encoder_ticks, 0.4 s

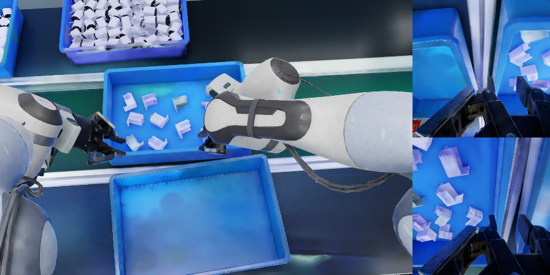R joints 2 19 28 -127 35 154 -92, 502 1 131, 2 46 -89, -100 2 -2, 33. L joints -33 15 33 -131 -62 123 136, 504 215 128, 0 -63 -78, 100 -1 1, 34. Camera 51 31 1081, 44 -4 -90, -8 -100 0
2070,2261,2370,607,2449,3795,1003,33,1677,2218,2428,555,1345,3446,3597,34

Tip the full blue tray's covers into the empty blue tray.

2074,2300,2371,613,2449,3826,992,34,1689,2259,2413,563,1311,3450,3632,34
